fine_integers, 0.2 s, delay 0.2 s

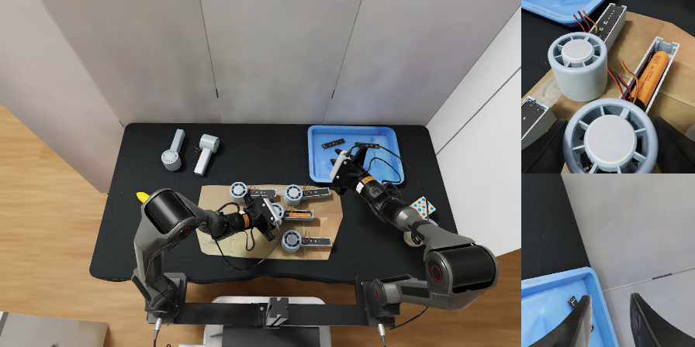R 369 -189 203, 84 39 -38, 50 -28 82, 25. L 243 -11 65, 41 -71 -57, -87 -50 0, 59. Camera -110 30 1013, 46 1 -89, 2 -100 0
36936,-18901,20264,16939,16196,14955,2487,24323,-1101,6524,21082,-12116,11035,5886

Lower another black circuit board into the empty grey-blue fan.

41344,-20674,15497,21554,14424,12693,2354,24121,-1600,4444,20581,-12153,11308,1757
